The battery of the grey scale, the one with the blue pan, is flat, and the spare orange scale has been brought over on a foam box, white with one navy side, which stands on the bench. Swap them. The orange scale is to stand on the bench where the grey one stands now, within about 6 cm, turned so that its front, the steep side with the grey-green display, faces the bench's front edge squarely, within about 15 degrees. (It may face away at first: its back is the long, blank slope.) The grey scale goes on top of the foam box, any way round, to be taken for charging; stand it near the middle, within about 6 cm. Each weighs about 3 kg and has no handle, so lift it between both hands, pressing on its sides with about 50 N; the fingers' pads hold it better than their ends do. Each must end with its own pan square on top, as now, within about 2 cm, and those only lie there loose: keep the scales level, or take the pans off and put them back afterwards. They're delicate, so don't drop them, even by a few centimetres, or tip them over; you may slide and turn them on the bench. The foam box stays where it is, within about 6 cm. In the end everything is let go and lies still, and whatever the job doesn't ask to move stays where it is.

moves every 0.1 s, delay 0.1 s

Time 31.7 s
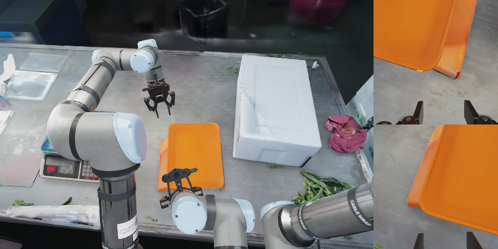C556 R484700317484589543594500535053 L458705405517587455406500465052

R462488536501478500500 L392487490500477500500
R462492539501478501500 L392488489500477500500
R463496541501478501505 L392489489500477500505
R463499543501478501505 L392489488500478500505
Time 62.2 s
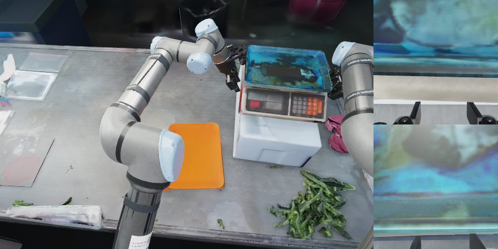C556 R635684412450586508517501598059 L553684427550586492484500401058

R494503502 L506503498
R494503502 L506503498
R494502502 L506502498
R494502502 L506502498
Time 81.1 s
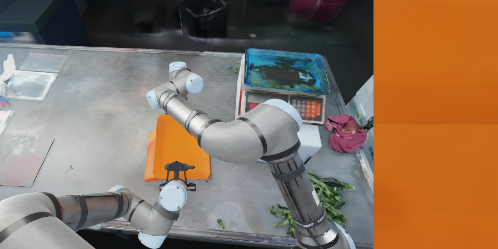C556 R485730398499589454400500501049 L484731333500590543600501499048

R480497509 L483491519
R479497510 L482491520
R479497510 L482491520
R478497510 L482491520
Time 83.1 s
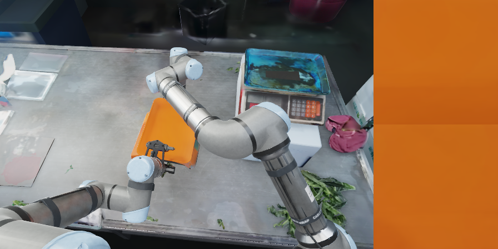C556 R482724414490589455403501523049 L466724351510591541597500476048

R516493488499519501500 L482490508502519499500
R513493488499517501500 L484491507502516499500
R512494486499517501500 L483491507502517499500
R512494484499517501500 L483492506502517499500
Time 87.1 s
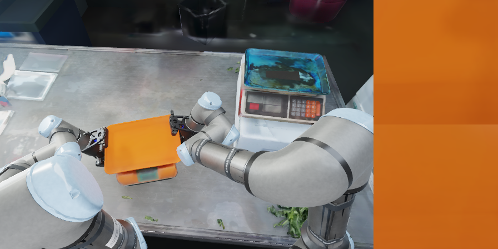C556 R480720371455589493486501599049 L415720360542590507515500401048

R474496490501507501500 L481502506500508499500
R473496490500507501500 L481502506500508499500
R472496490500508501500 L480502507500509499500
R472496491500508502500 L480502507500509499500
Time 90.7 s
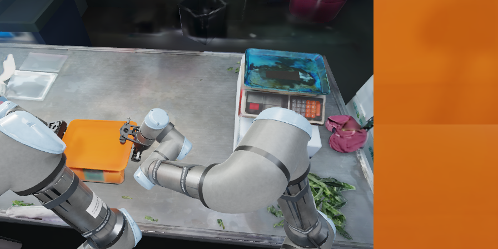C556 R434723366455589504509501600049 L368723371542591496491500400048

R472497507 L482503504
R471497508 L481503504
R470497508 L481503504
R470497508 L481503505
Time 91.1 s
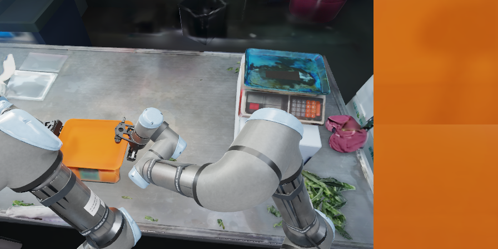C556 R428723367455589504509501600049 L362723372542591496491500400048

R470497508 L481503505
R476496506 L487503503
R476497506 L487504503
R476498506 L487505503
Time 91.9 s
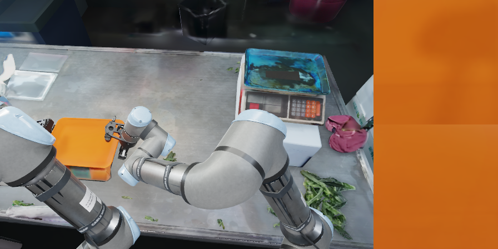C556 R418725369455589504509501600049 L352724375542591496491500400048

R471499508 L482506505
R472499508 L483506505
R476499507 L487505504
R481502505 L492508503
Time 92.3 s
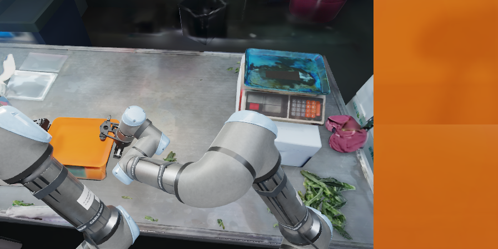C556 R413726371455589504509501600049 L346725376542591496491500400048

R485504504 L497511501
R489507503 L500513500
R491507502 L502515500
R491507502 L502515500
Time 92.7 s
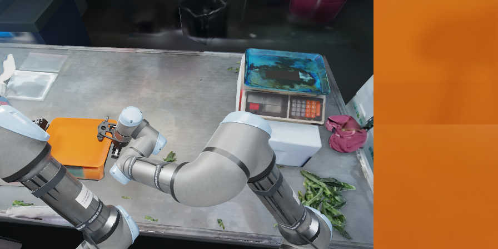C556 R411728371455589503509501600049 L345727377543590496491500400048

R492506502 L503514499
R492505502 L503513499
R492505502 L504512499
R492504502 L504511499
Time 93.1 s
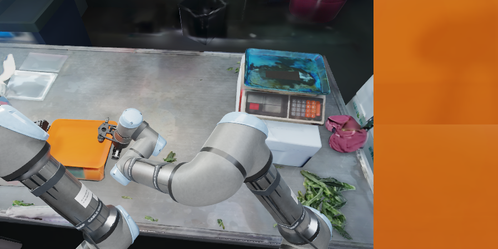C556 R410731372455589504509501600049 L344730377542590496491500400048

R493503502 L504511499
R493502502 L505510499
R493501502 L505509499
R493500502 L505508498
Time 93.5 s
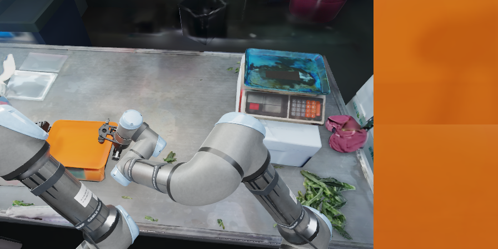C556 R410733372455589504509501600049 L344732377542590496491500400048

R492500502 L505508498
R492499502 L505507498
R492499502 L505507498
R492498501 L505507498
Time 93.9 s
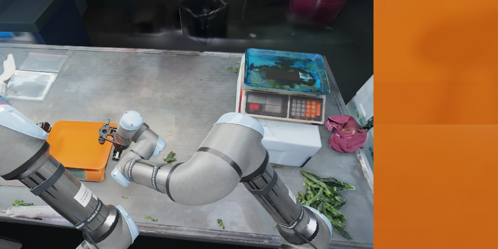C556 R410734372455589503509501600049 L344733377542591496491500400048

R493498501 L505507499
R493498501 L506507499
R493498502 L506507499
R493499502 L506507498
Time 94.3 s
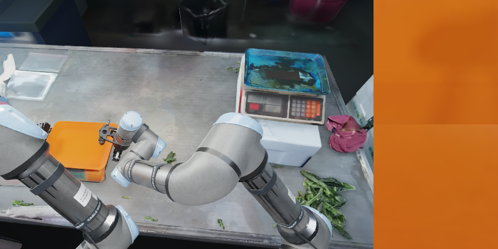C556 R410735372455589504509501600049 L343734377542591496491500400048

R493499501 L506507498
R493499501 L506507498
R493498501 L506506498
R493497501 L506505498
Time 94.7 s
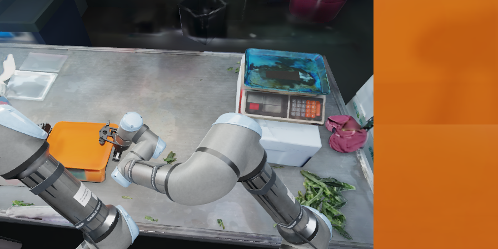C556 R410736372455589504509501600049 L343735377542591496491500400048

R493496501 L506504498
R494496501 L506504499
R494496501 L506503499
R494495501 L506503499
R494495501 L506503499
R494495501 L506503499
R494495501 L506502499
R494495501 L506502499
R494495501 L506502499
R494495501 L506502499
R494495501 L506502499
R495495501 L505502499
R496495501 L504501499
R497494501 L502501499
R499493501 L501500499
R501493500 L499499499
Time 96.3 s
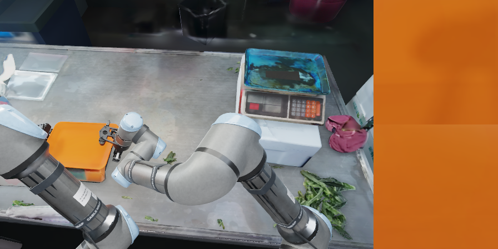C556 R409736372455589504509501600049 L343736377543590496491500400048

R504492500 L496498500
R507491500 L492497501
R510491500 L489496501
R519489499 L482492503
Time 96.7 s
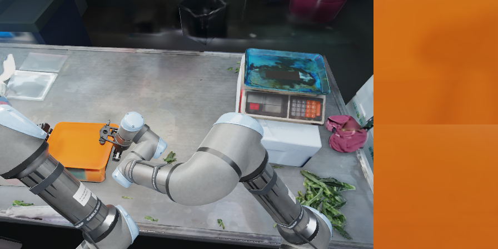C556 R410734371453588504509500600049 L342735377543590496491500400048

R526486499 L475487503
R533476498 L468477504
R538467497 L463468505
R540461497 L462461505
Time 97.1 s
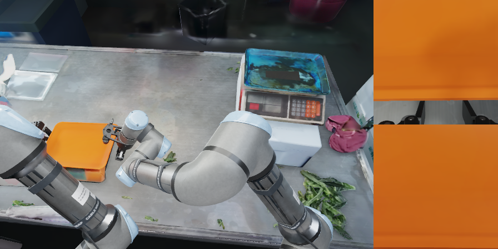C556 R416729371453588504509500600049 L336731378543590496491500400048

R540457497 L462457505
R535461498 L467461505
R529465498 L472465504
R521475499 L480475503
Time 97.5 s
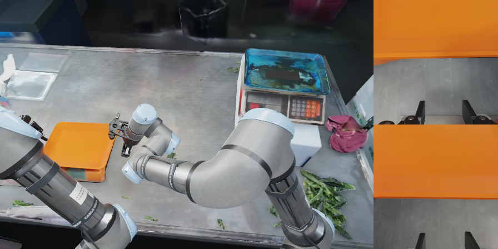C556 R425719370453588504509500600049 L327721379543590496491500400048

R514484500 L487484502
R508491500 L492491501
R505496501 L496496501
R503499501 L498499500
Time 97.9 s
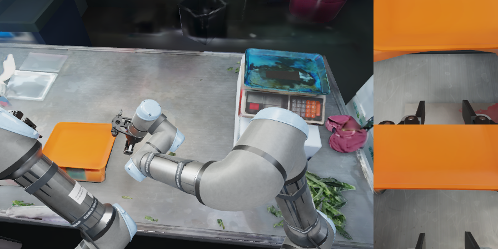C556 R428715370453588504509500600049 L324716379543590496491500400048

R502500501
hold
hold
hold
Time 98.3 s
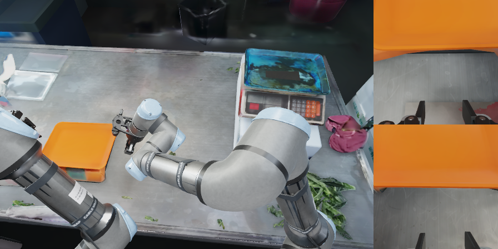C556 R429715370453588504509500600049 L324716379543590496491500400048

hold
hold
hold
hold
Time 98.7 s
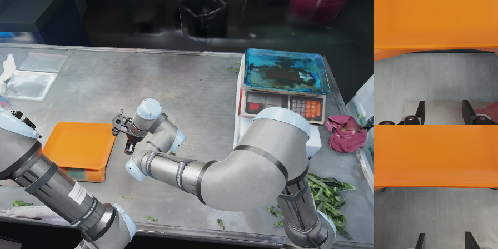C556 R429715370453588504509500600049 L324717379544590496491500400048

hold
hold
hold
hold
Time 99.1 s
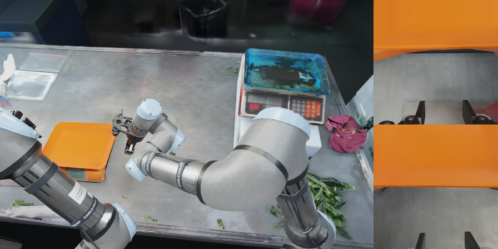C556 R429715370453588504509500600049 L324717379543590496491500400048

hold
hold
hold
hold
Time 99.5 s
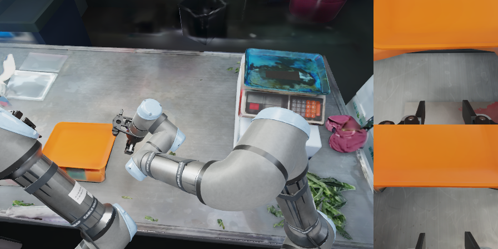C556 R428715370453588504509500600049 L324717379543590496491500400048

done
